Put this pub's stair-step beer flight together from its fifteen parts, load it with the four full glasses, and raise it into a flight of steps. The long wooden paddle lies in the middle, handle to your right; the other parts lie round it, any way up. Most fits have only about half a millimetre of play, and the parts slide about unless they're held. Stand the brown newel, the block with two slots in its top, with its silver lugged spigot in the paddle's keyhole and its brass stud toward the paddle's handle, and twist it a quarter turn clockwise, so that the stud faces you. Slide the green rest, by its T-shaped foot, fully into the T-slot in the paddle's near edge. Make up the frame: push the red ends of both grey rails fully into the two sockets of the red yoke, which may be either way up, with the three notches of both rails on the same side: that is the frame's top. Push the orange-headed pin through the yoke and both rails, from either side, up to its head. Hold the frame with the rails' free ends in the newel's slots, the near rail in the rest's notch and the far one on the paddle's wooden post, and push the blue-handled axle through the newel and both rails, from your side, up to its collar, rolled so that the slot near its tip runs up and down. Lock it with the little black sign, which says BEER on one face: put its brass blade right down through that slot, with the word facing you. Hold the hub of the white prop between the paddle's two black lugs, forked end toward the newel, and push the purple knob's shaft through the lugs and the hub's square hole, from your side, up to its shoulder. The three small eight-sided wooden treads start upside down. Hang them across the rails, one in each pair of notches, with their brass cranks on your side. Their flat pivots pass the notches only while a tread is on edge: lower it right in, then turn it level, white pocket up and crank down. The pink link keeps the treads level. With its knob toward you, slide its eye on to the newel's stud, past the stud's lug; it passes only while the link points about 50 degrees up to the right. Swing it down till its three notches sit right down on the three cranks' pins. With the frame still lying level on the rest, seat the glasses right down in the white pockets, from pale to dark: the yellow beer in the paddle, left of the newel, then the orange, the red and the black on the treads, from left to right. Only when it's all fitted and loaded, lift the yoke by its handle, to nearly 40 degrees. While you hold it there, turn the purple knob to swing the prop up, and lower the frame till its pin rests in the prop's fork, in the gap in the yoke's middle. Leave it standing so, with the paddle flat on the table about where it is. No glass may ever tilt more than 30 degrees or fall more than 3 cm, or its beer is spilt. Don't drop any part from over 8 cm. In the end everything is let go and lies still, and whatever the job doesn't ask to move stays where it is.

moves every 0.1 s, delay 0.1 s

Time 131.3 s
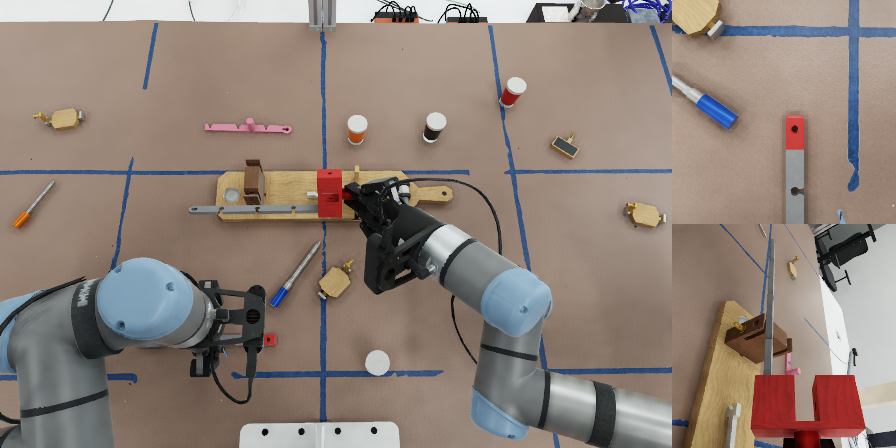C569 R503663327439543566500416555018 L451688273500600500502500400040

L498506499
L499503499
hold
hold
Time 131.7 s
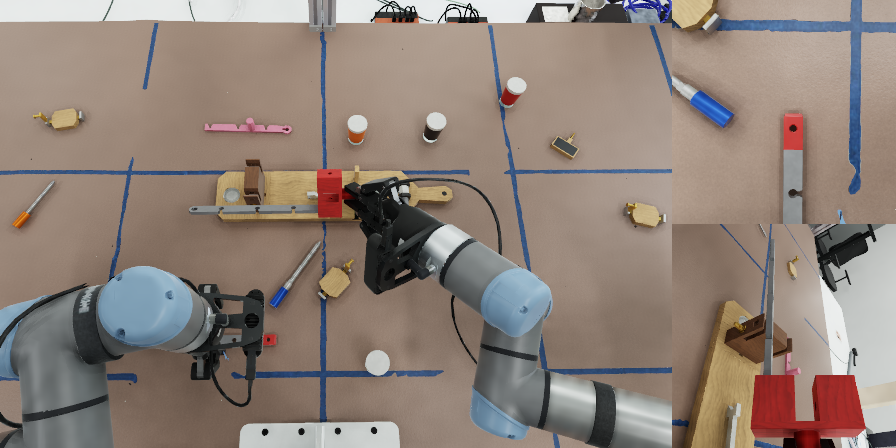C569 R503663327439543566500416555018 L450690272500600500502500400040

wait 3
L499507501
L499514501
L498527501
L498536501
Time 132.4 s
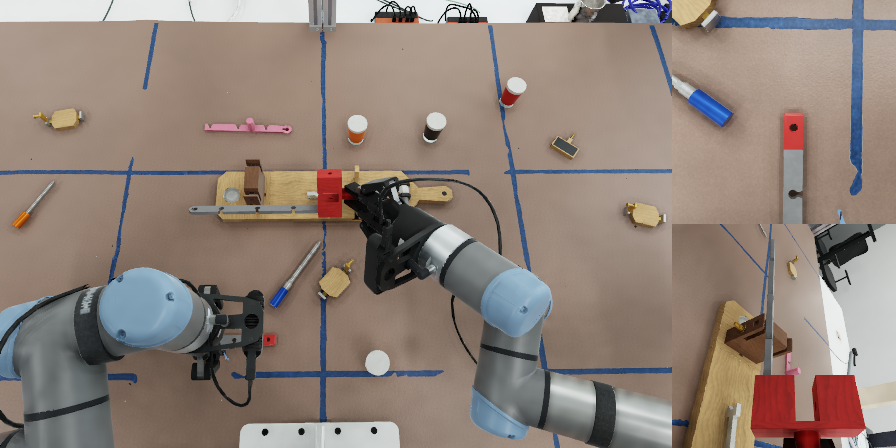C569 R503663327439543566500416555018 L450691272500600500503500400040

L498539501
L498538501
L499530500
L499523500
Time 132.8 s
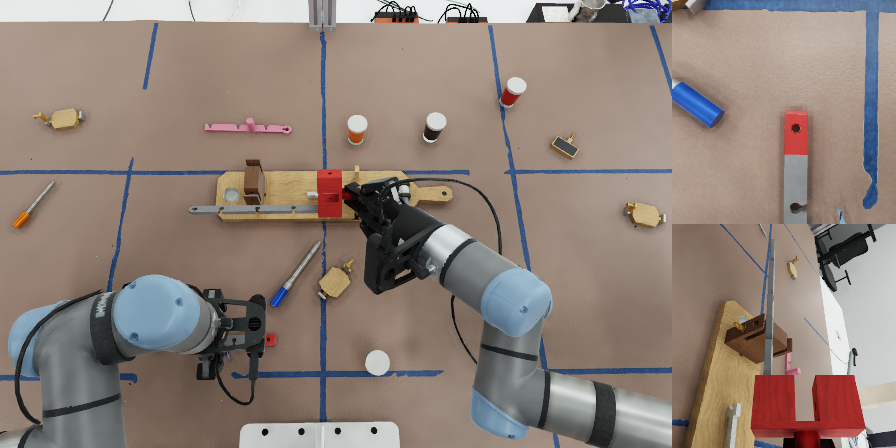C569 R503663327439543566500416555018 L450700273500600500502500400040

L500515500
L500508500
L501504500
hold
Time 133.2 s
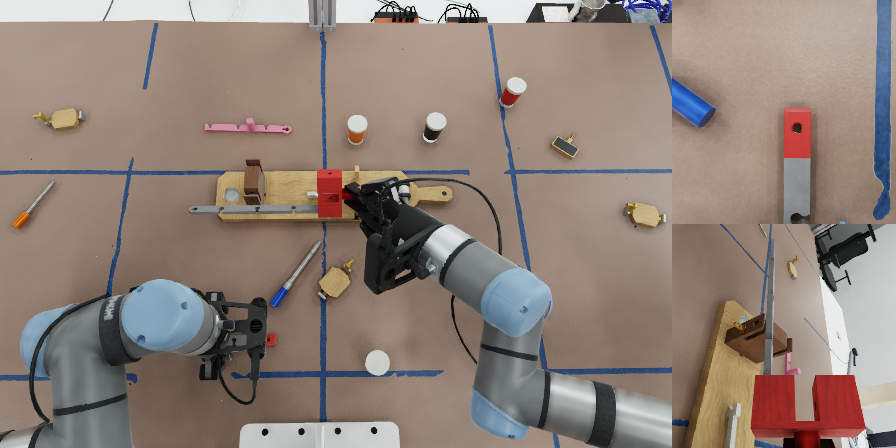C569 R503663327439543566500416555018 L449704273500600500503500400040

hold
hold
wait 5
L499500500500501500460
L499500500500501500460
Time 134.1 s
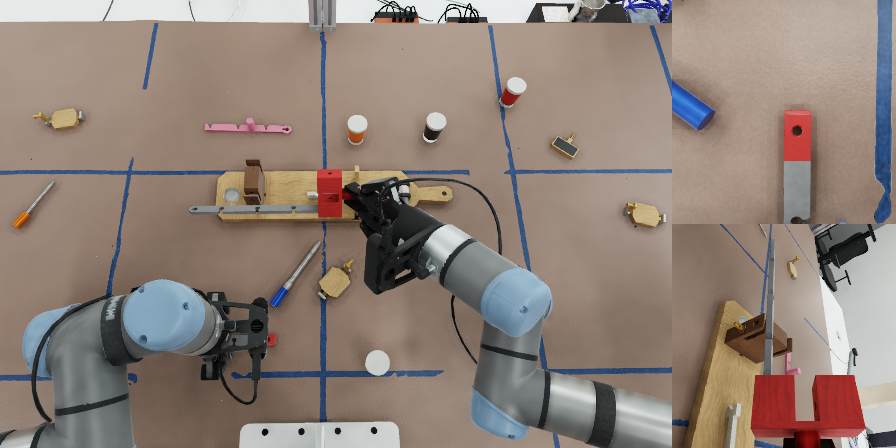C569 R503663327439543566500416555018 L450705273500600500502500400040

L499500500500501500460
hold
L500500500500500500472
L500500500500500500482
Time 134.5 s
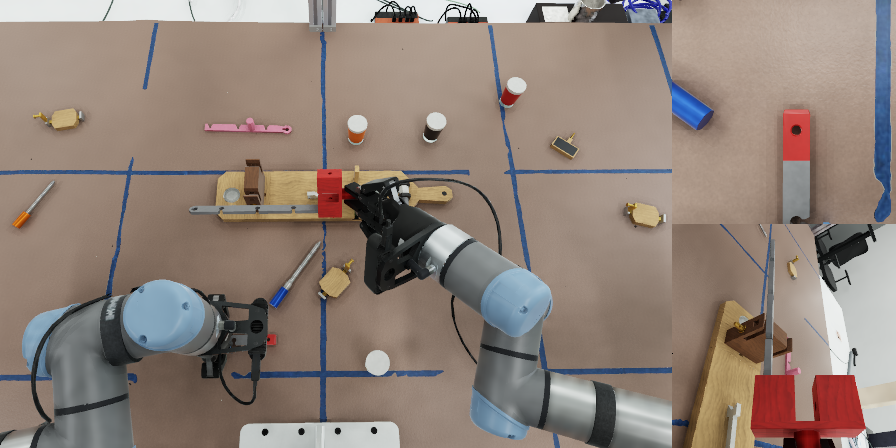C569 R503663327439543566500416555018 L450705273500600500502500400018

L500500500500500500482
L500500500500500500482
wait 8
L500496500
L500492500
L500478502499500501490
L500466504
L501446508498501502490
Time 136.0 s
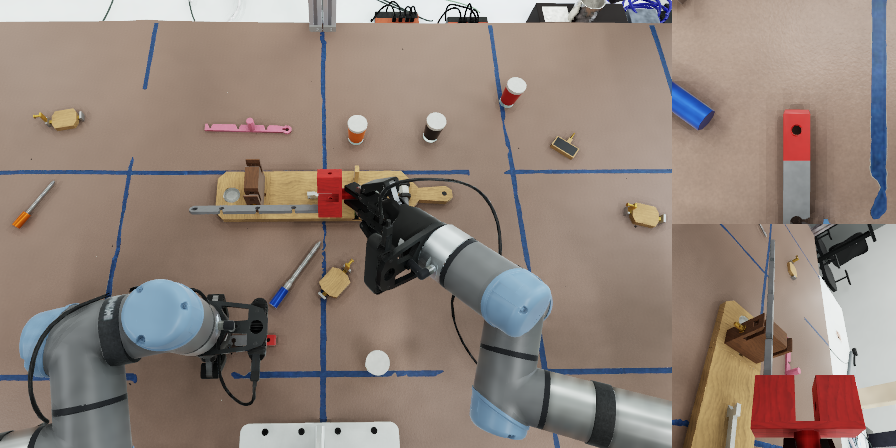C569 R503663327439543566500416555018 L450703273500600500502500400018

L502431511497501503490
L503418516495503504490
L503410520494503506490
L504410529490504507490
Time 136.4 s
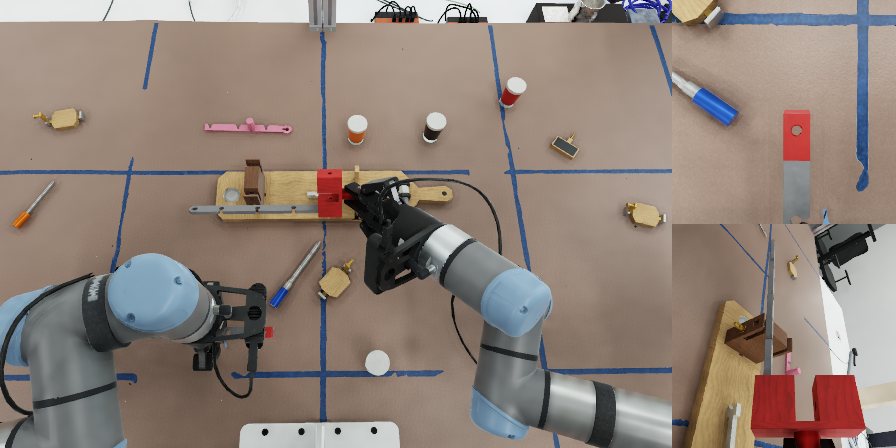C569 R503663327439543566500416555018 L450685276497600497500497400018

L505412537488505509490
L508425550483505509490
L510436561480505509490
L513455574476503507490
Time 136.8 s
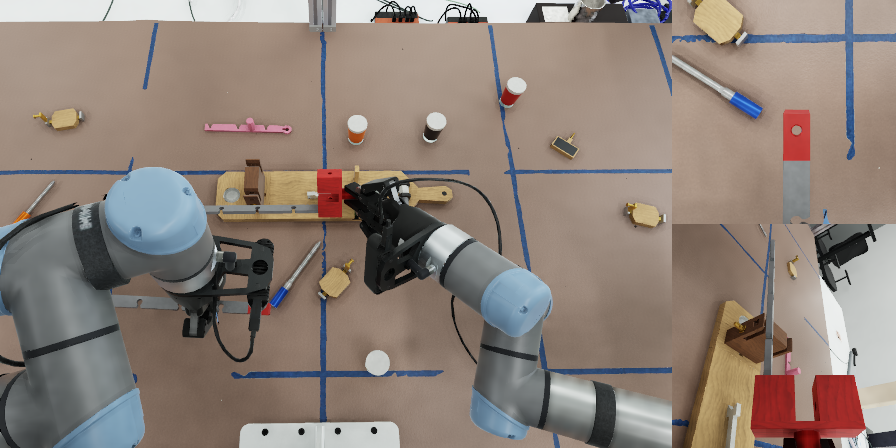C569 R503663327439543566500416555018 L451668283490599488497488401018

L515469584474501504490
L518481591473498499490
L519488596472495495490
L522492592475492491490
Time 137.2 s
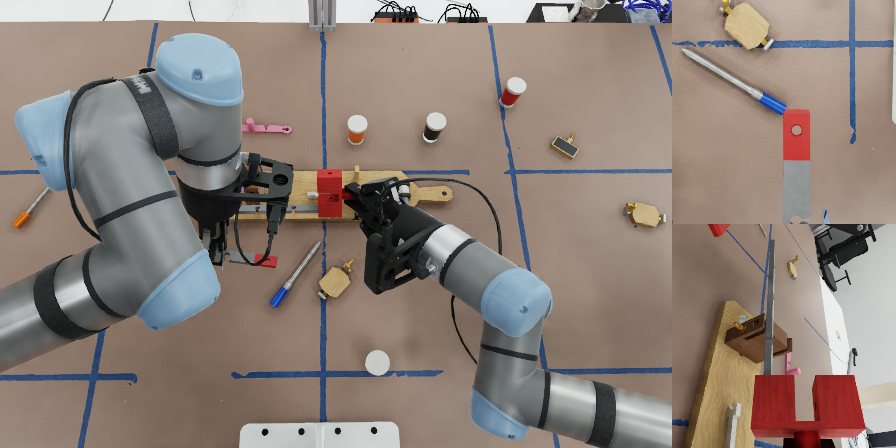C569 R503663327439543566500416555018 L454660302485594468496467406018

L524494587477490489490
L526494571482491489490
L528494556487492490490
L525495538492494493490
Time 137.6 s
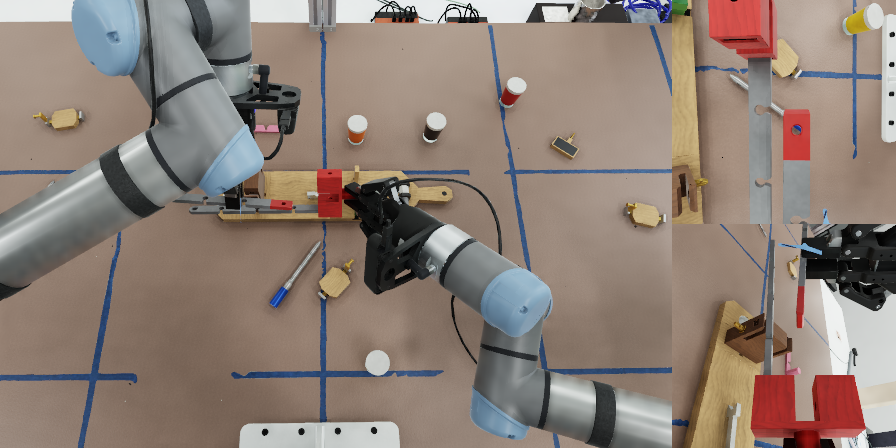C569 R503663327439543566500416555018 L460659322495586449499449414018

L522496523495496495490
L516497513498498497490
L510498507
L506498504
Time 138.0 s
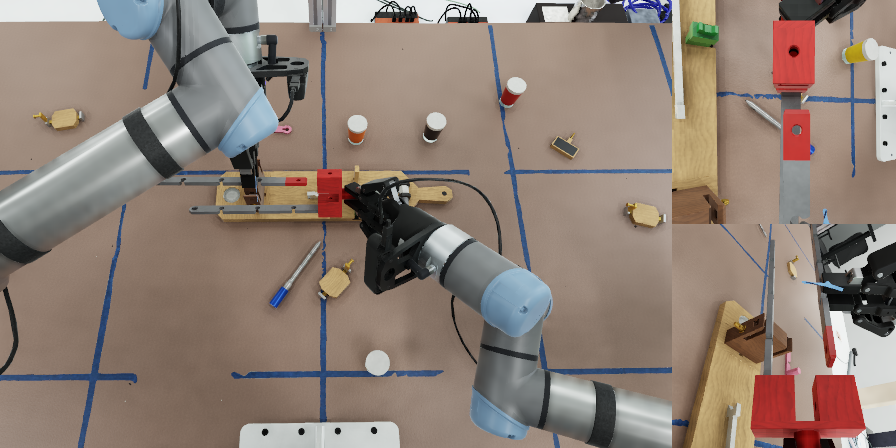C569 R503663327439543566500416555018 L465658329501583445500445417018

L503498503
L501499502
L501499502
hold
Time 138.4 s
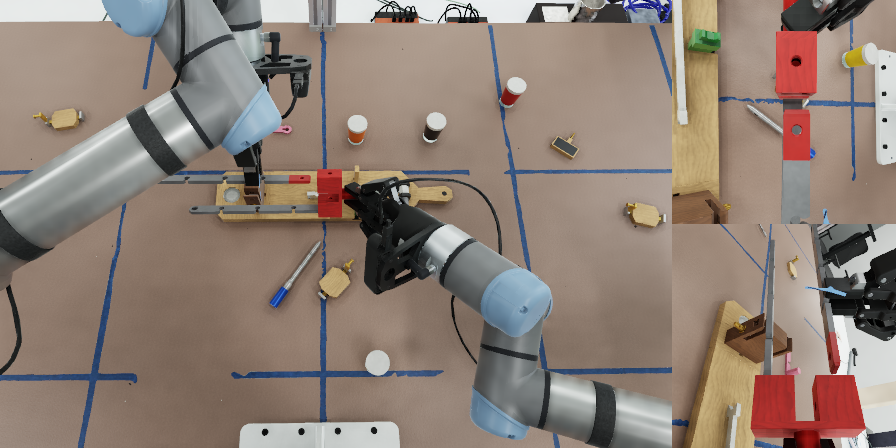C569 R503663327439543566500416555018 L466658330502583445500445417018

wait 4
L501500500
L502500500
L504500500
L505500500
L506500500
L507500499
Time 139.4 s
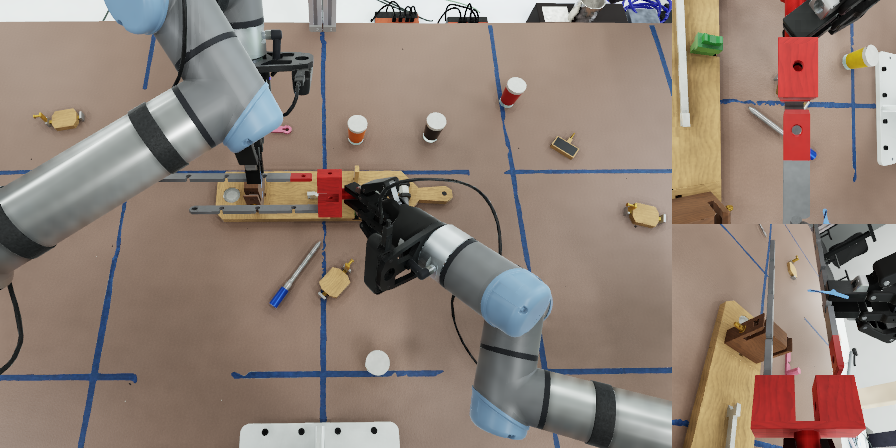C569 R503663327439543566500416555018 L467658330502583445499445417018

L507501499
L507501498
L507501498
L507501498
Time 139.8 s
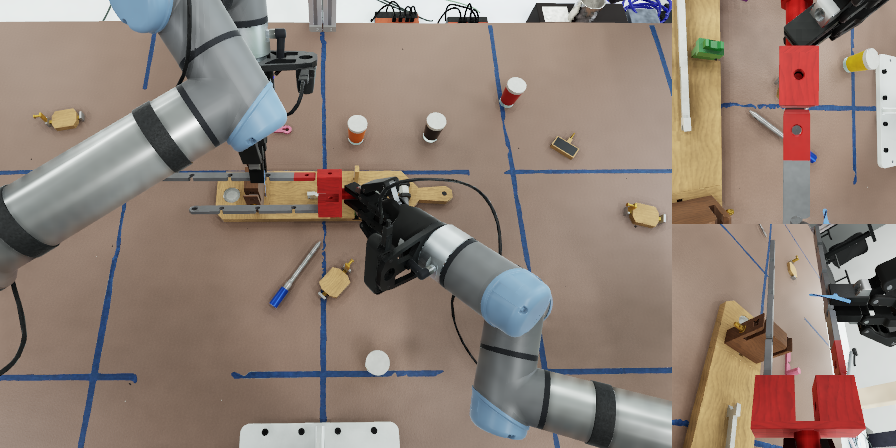C569 R503663327439543566500416555018 L468657330502583445499445416018

L508501498
L510501498
L513501498
L515500498
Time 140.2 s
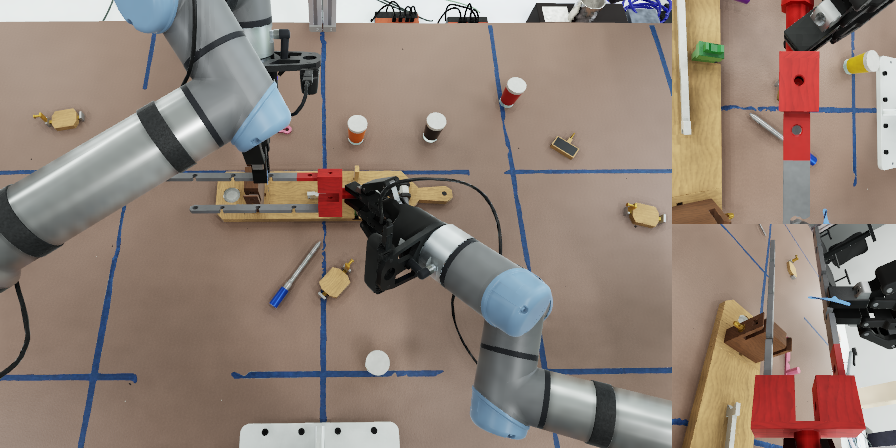C569 R503663327439543566500416555018 L469658330502583445500445417018

L515500498
L515500498
L515500498
L515500498
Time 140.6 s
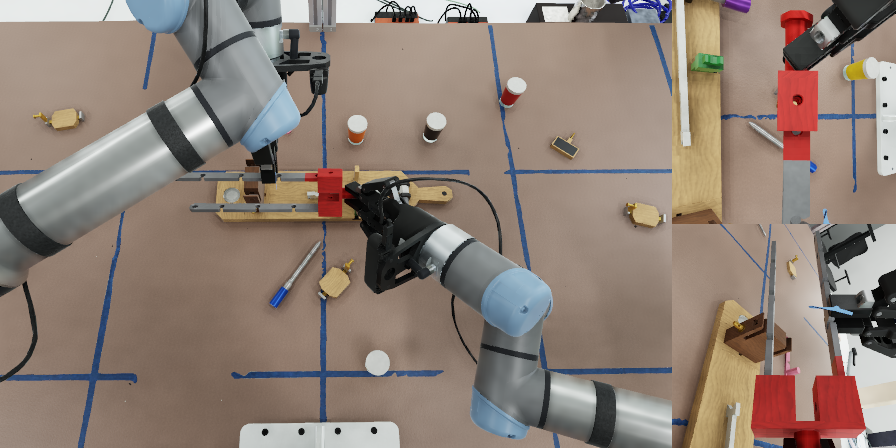C569 R503663327439543566500416555018 L473657330502583445500445417018

L513501499
L510501499
L508501499
L506501499
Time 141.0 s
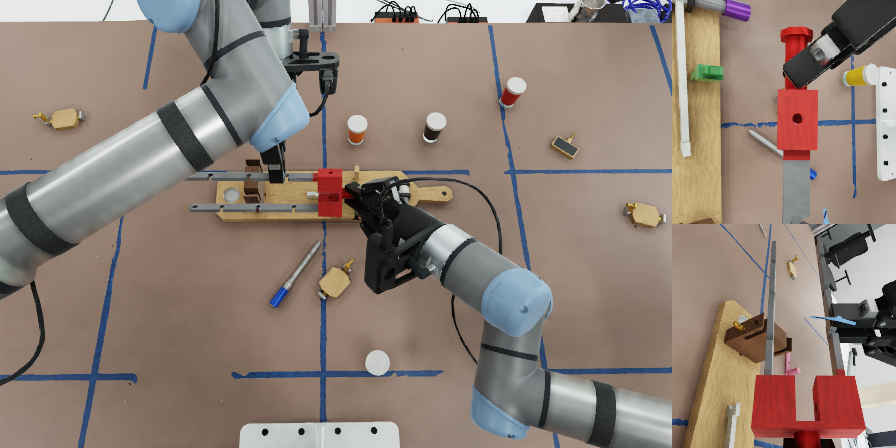C569 R503663327439543566500416555018 L475657330502583445500445417018

L506501498
L505500498
L505500498
L505500499
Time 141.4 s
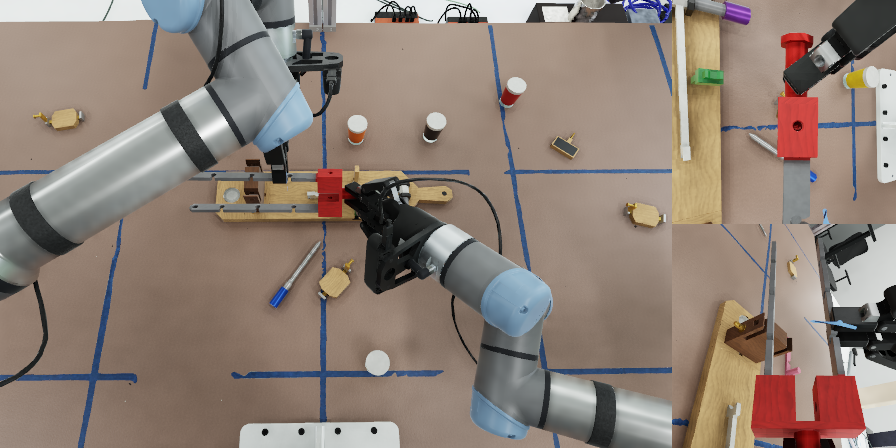C569 R503663327439544566500416555019 L476657330502583445500445417018

L504500499
L504500499
L503500499
L502501499
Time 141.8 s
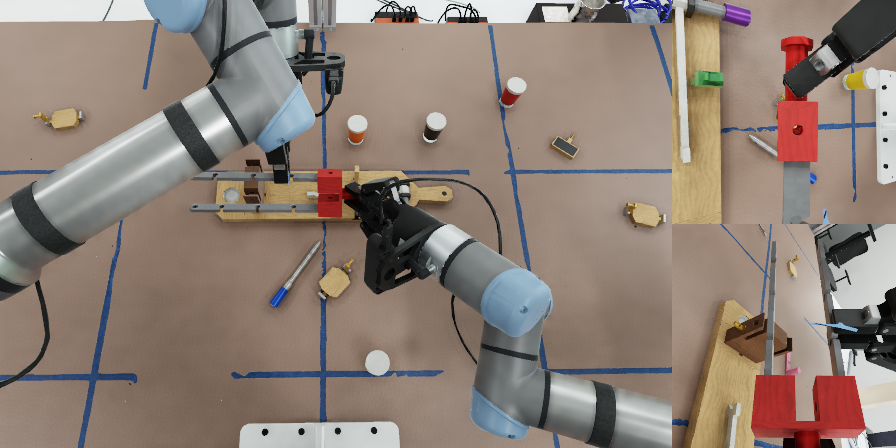C569 R503663327439543566500416555019 L477657330502583445500445417018

L502501499
L502501498
L502500498
L502500498
L502500498500500500522
L502500498500500500522
L502500498500500500522
L502500498500500500522
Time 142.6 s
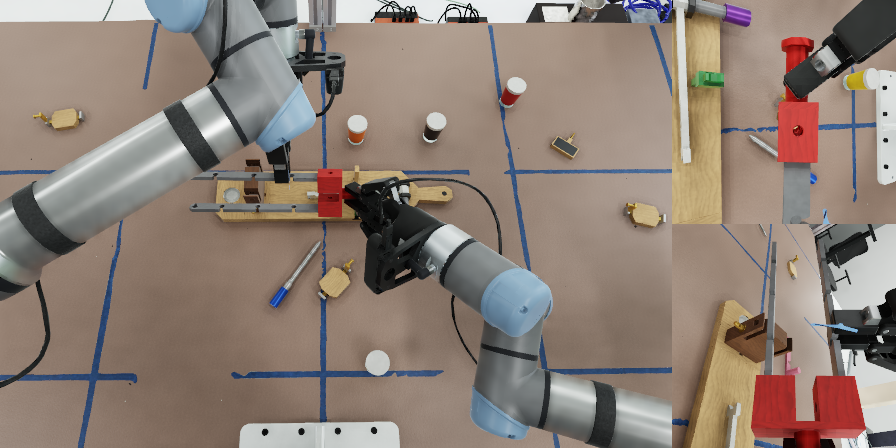C569 R503663327439544566500416555019 L477657330502583445500445417022

L502500498500500500518
L501501498
hold
hold
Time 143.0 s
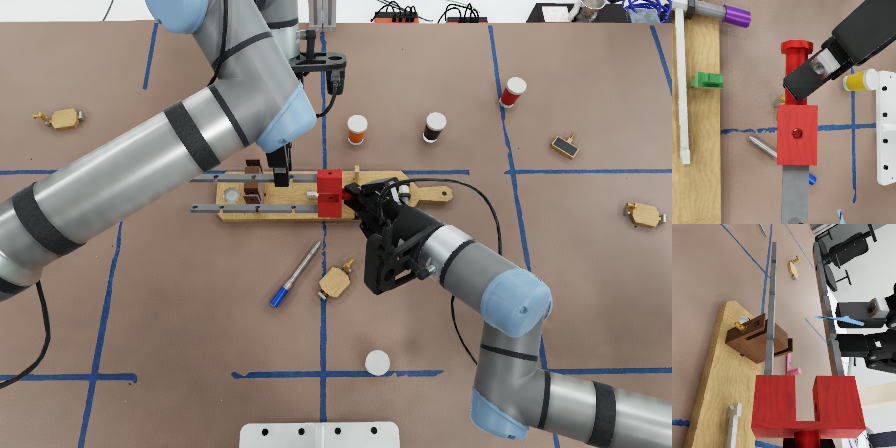C569 R503663327439544566500416555019 L478657330502583445500445416040

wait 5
L499499501
L500498502
L500492506
L500486510
L500480514
L500476516
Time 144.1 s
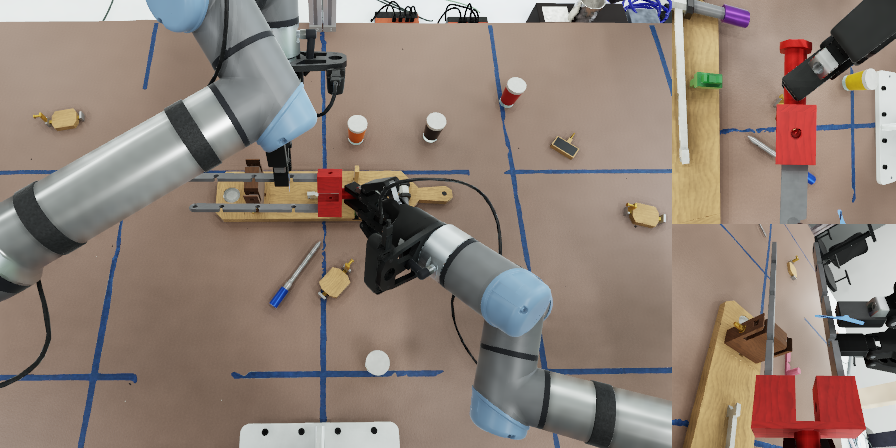C569 R503663327439543566500416555019 L477657331502583445500445417040

L495479514501500501500
L490483511502499501500
L474490506506496504500
L459495502510494506500
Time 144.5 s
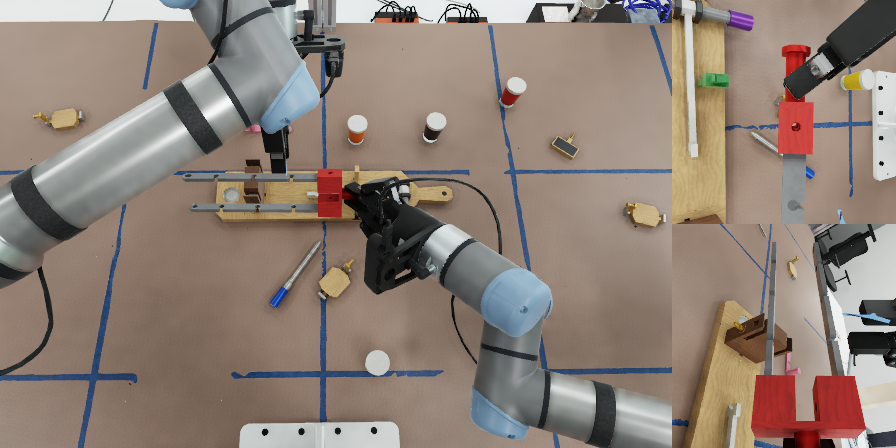C569 R503663327439543566500416555019 L476652334501584445500445416040

L436499498516490508500
L418499496521487510500
L405498494524484510500
L397496493526482509500
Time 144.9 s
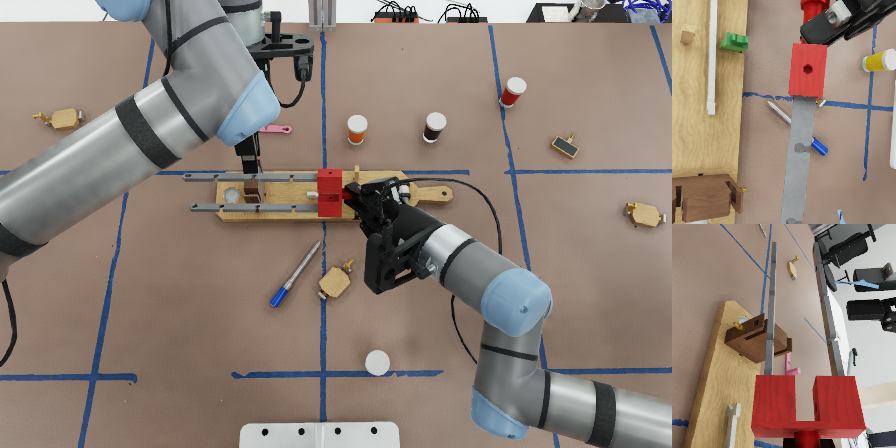C569 R503663327439543566500416555019 L463652333499589455509455411040

L393495492527480507500
L391495491527479504500
L391495491526478502500
L391495490526478500500
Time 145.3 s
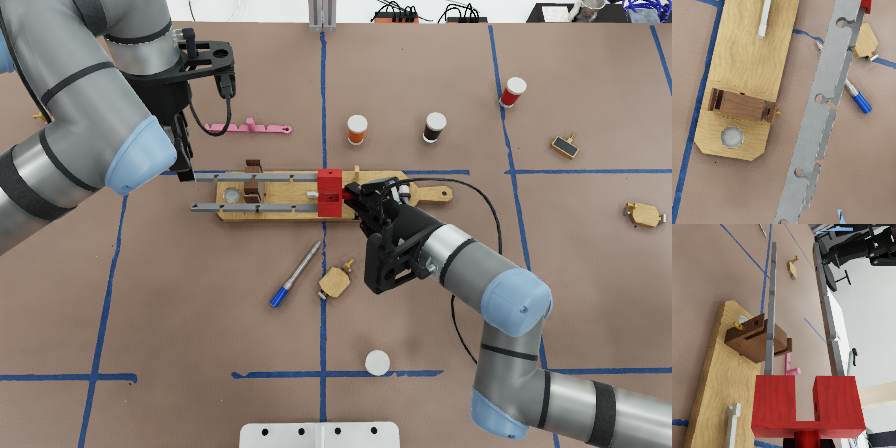C569 R503663327439543566500416555019 L438652331498597475526477406040

L391495490525477497500
L391496490525477495500
L391496490524476492500
L391496490524475490500
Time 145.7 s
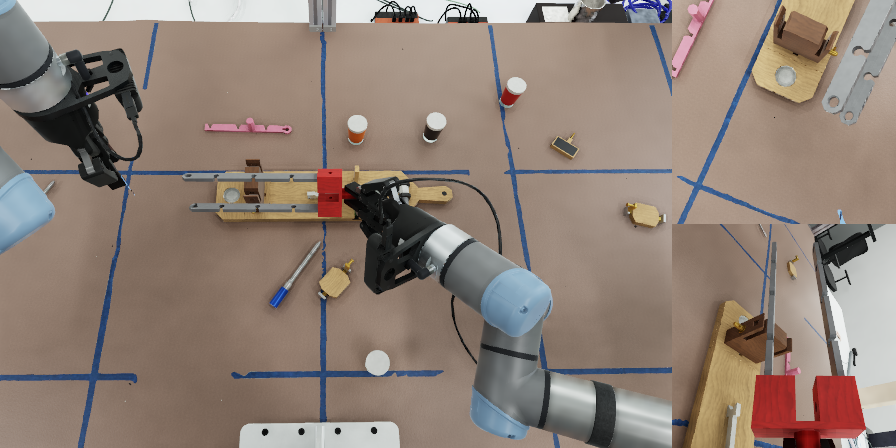C569 R503663327439543566500416555019 L408652329503600499545498411040

L392500490524474488500
L393504490523473486500
L397515490523473483500
L400524490522473480500
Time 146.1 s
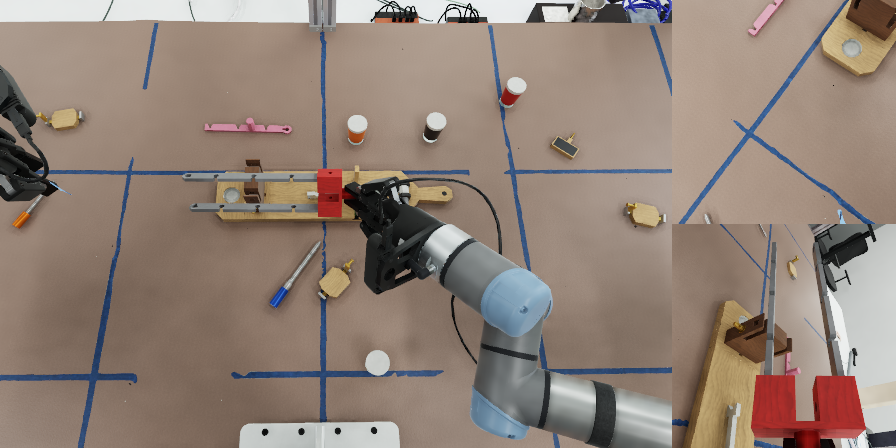C569 R503663327439543566500416555019 L385653327509598517562508422040

L406539491520474479500
L411551491519475478500
L421565491516478479500
L429575491514481480500
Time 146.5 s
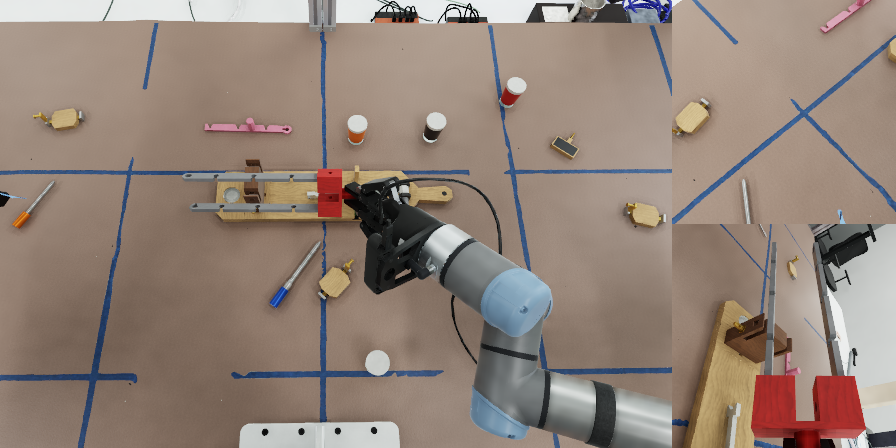C569 R503663327439543566500416555019 L362661325519591537578509439040

L442578491510485484500
L452577492508488487500
L464565494505492491500
L474553496504494493500
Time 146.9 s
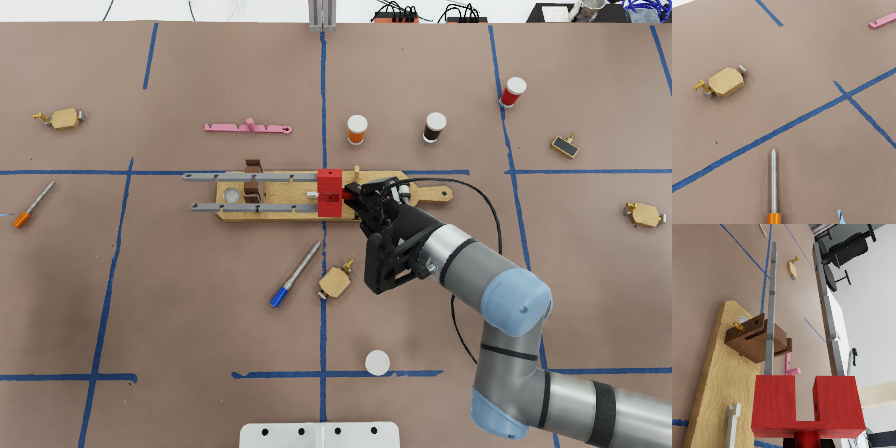C569 R503663327439543566500416555019 L347680323525583549587503451040

L484535498502497496500
L491521499501498497500
L496511500
L499505500
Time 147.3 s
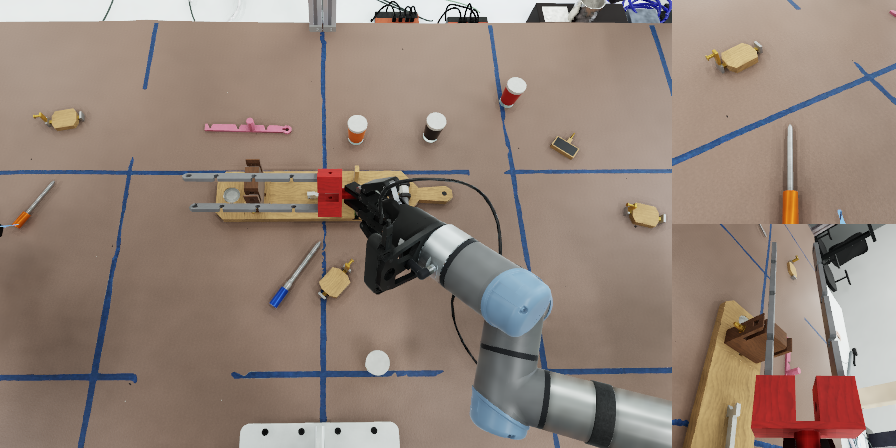C569 R503663327439543566500416555019 L342690322527581552589500454040

L500502501
L501501501
hold
hold
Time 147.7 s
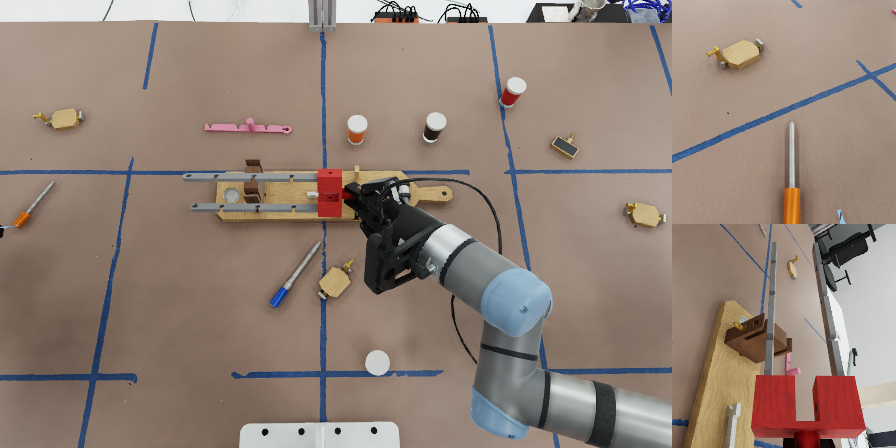C569 R503663327439543566500416555019 L342691322527581552589500454040

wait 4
L502506503
L504512507
L507522514
L509530519
L510532521
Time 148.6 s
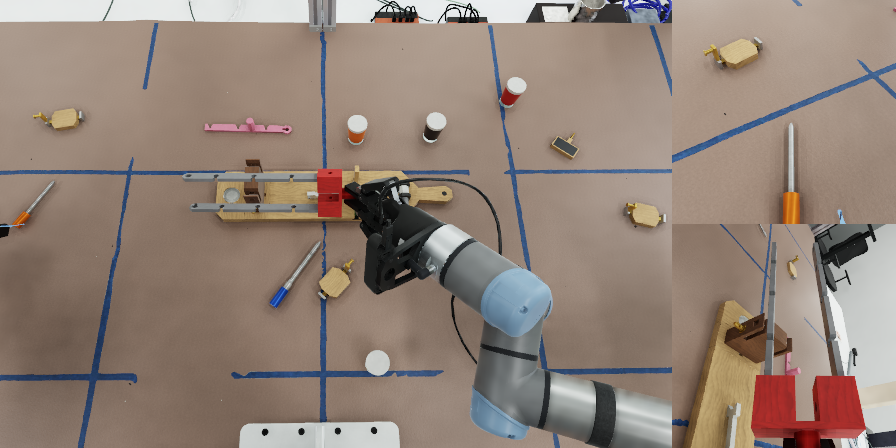C569 R503663327439543566500416555019 L343693324527581552589500454040

L510531520
L508525516
L506518512
L504511508
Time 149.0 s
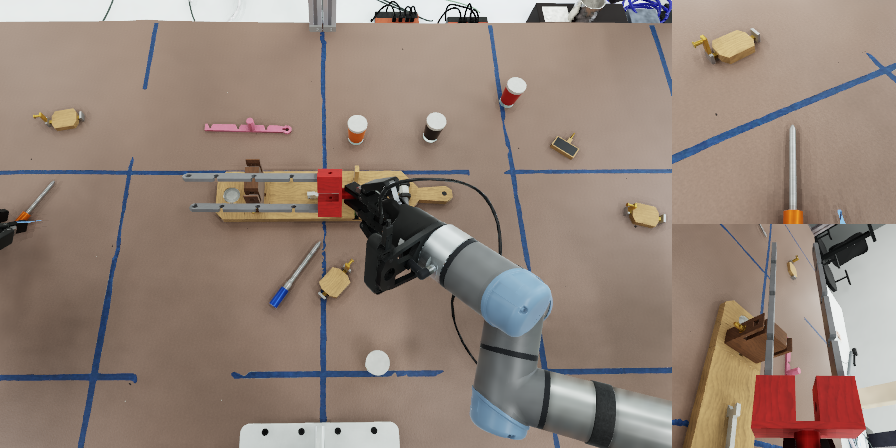C569 R503663327439543566500416555019 L345700329527581552589500454040

L502507504
L501503502
L500502501
hold
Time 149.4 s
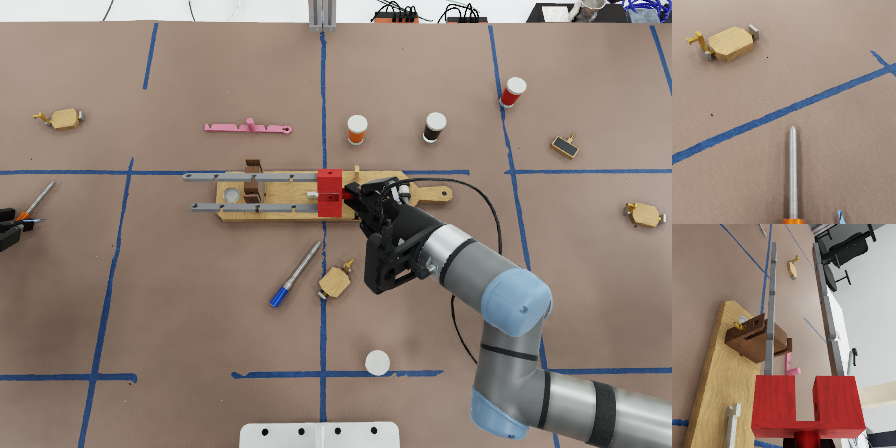C569 R503663327439543566500416555019 L346702330527581552589500454040

hold
hold
L500500500500500500460
L500500500500500500460
L500500500500500500460
